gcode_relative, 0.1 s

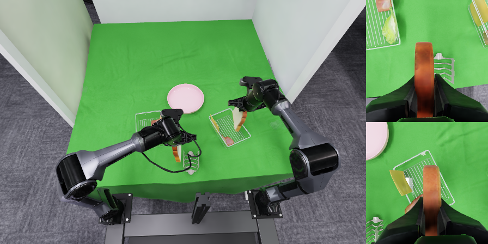R 343 -249 218, 32 4 -95, -7 -100 -6, 15. L 215 45 212, 31 -7 -95, -8 -100 5, 20. Camera -140 28 933, 52 -2 -86, -5 -100 -1

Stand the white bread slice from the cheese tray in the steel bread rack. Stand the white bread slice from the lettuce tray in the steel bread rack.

T1 G91 G1 X-0.3 Y0.4 Z-0.1 A0.0 B0.0 C0.0 S13.7
T2 G91 G1 X-5.3 Y-8.5 Z-4.6 A0.2 B0.0 C0.2 S18.9
